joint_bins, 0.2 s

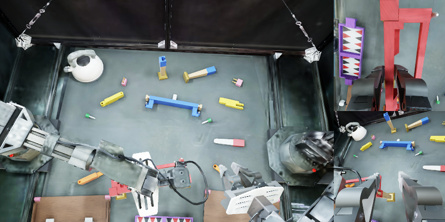R joints 48 -9 18 -50 96 -40, -87 -170 279, 66 43 -61, 20 -89 -41, 28. L joints -16 20 -13 -1 82 -29, -135 43 167, -1 -1 -100, 98 21 -1, 14. Camera -184 -12 924, 35 0 -94, 4 -100 1

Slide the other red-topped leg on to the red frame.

120 127 128 149 136 134 110 130 128 133 128 123 155 0
